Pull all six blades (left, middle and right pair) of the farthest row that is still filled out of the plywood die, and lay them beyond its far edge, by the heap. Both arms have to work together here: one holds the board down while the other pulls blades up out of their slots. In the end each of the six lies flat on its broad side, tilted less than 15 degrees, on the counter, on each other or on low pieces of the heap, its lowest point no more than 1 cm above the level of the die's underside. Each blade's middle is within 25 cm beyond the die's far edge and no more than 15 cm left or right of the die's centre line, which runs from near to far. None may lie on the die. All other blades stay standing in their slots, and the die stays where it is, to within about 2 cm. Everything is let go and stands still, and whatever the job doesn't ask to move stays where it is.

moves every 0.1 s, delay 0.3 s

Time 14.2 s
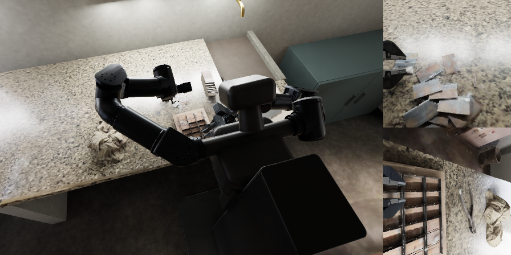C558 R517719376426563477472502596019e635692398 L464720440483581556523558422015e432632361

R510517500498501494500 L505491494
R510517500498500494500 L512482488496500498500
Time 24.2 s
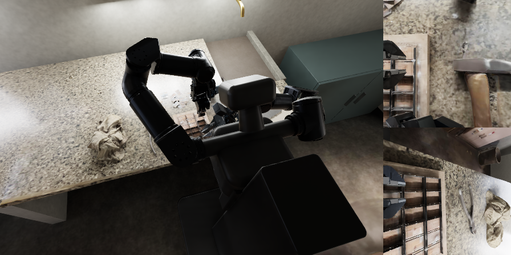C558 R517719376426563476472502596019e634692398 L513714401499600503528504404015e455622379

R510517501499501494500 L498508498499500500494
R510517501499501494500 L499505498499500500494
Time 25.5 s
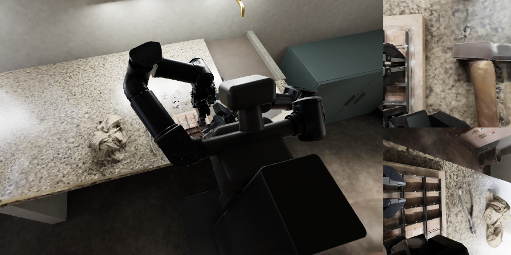C558 R517719376426563477472502596019e634692398 L514721398500600500528500404008e456624381

R510517501499501494500 L499500500500500500495
R510517501499501494500
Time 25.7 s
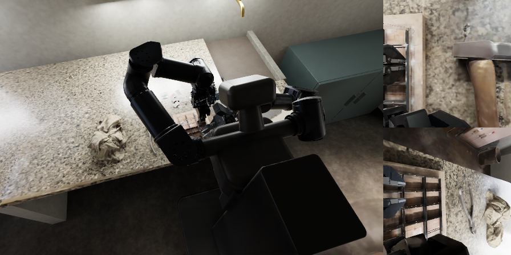C558 R517719376426563477472502596019e634692398 L514721397500600500528500404005e456624381

R510517501499501494500 L499500500501500501504
R510517501499501494500 L499499500
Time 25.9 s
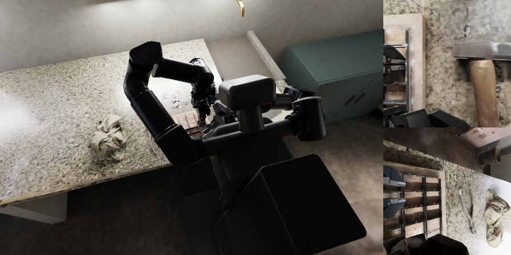C558 R517719376426563477472502596019e634692398 L514721397500600500528500404004e456624381

R510517501499501494500 L499497500
R510517501499501494500 L499496500
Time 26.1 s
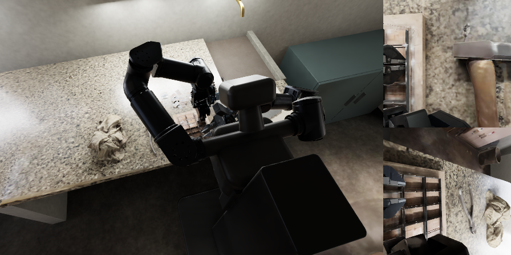C558 R517719376426563477472503596019e634692398 L514721397500600500529500404004e456624381

R510517501499501494500 L499495500
R510517501499501494500 L499495500
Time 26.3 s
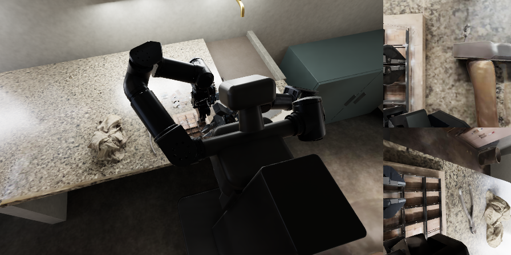C558 R517719376426563477472503596019e634692398 L514721397500600500529500404004e456624381

R510517501499501494500 L499494500
R510517501499501494500 L499493500
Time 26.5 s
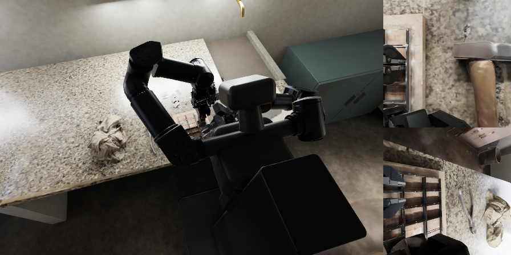C558 R517719376426563477472503596019e634692398 L514721397500600501529501404004e456624380

R510517501499501494500 L499493500
R510517501499501494500 L499493500
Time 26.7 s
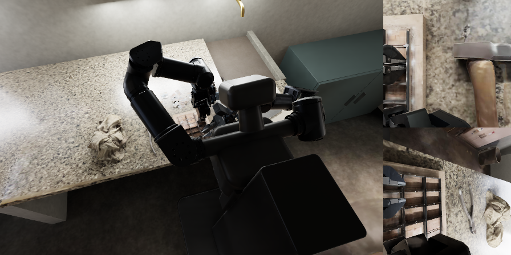C558 R517719376426563477472502596019e634692398 L514720397500600501529501404004e456623380

R510517501499501494500 L500491501e502488496
R510517501499501494500 L500488501e502486495
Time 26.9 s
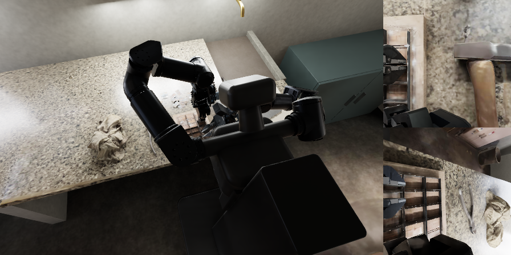C558 R517719376426563477472502596019e634692398 L513720397500600500529501404004e456623380

R510517501499501494500 L500486501
R510517501499501494500 L500487501
